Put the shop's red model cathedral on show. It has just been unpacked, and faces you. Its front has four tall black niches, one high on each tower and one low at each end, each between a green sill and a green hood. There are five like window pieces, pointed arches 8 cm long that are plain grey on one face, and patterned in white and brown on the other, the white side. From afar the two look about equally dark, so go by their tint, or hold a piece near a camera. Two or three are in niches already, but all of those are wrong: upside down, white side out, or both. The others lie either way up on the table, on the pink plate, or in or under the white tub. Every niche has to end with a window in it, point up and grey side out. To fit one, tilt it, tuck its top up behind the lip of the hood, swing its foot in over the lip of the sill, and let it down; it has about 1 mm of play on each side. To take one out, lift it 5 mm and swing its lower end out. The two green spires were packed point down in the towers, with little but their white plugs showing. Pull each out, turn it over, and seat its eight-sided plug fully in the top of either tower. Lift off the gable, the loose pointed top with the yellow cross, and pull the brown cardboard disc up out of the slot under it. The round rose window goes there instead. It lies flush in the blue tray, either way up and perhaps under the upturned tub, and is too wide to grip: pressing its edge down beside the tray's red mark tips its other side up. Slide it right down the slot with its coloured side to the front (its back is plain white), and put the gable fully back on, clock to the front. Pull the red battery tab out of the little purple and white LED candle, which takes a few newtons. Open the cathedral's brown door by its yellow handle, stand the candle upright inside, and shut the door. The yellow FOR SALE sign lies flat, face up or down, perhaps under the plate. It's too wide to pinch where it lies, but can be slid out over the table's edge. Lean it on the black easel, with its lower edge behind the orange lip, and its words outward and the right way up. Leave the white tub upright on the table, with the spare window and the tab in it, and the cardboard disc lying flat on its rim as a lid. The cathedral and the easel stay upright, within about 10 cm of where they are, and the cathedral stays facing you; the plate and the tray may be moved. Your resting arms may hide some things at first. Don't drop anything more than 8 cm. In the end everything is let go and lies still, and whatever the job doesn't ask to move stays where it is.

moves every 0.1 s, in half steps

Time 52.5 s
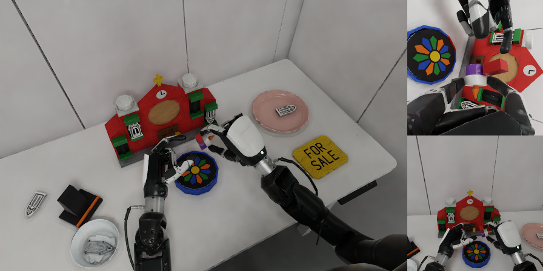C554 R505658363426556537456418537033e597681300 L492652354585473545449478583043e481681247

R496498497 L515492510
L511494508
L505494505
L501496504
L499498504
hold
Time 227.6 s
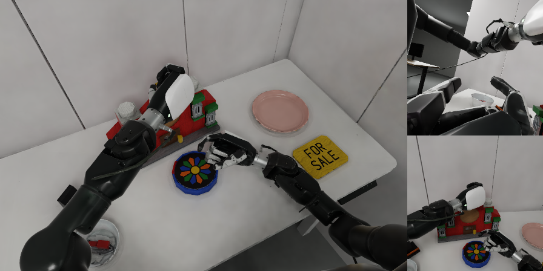C554 R507655349440464429432477569046e594677309 L475630389447526581584500554025e444623280

L500498500500500500488
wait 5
R484500516512506490500 L496476499
R465500531523510479500 L494450497
R458492541529512478500 L496428499
R460488539531512478500 L496416501
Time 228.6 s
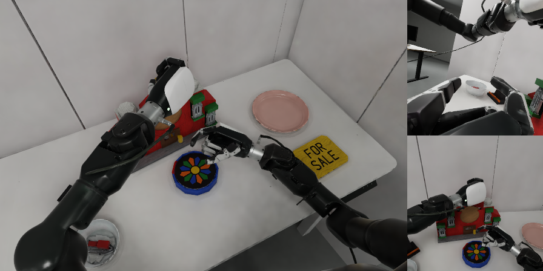C554 R501656354431482430434475571046e592674314 L475623389448527581584501554026e444619280

R461492533531512480500 L476430515519498509490
R464496529531512480500 L454446528530496518490
R467498518527508482500 L430484520522490517490e495498495
R472500510522506485500 L418512509510486512490
R475504507520506485500 L419518501508486513490
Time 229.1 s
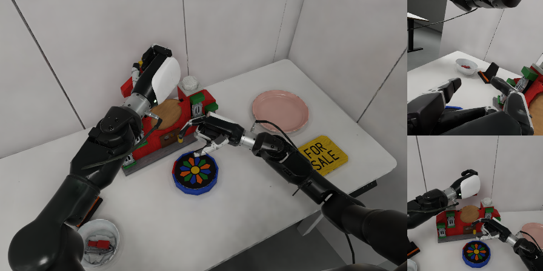C554 R493657359425509435436469570046e590670320 L465616393442507581582502558026e443617280

R483504504512506490500 L438512497505490509490
R482504499512504490496 L437520491501490504490
R478510497516506486500 L434526485503490505490
R473512494518506484500 L424532479503488505490
R471506492520504485500 L419542472502486500490
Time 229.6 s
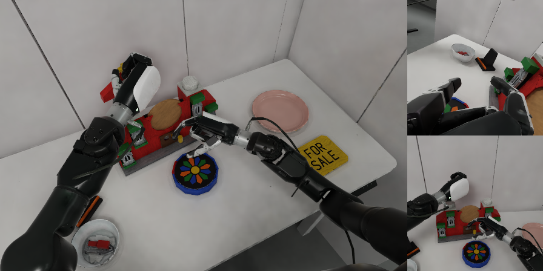C554 R489660360423524441436468570046e589669322 L453619391437502578578503563026e440619277

R471504490520504485500 L422544469500488498490
R471500490518504484500 L426544467501488496490
R471492492520502485493 L426546463501488494490
R473484494521502483493 L429546458501488490490e486548458
R472480498520502485500 L435544459502490488490e488550458
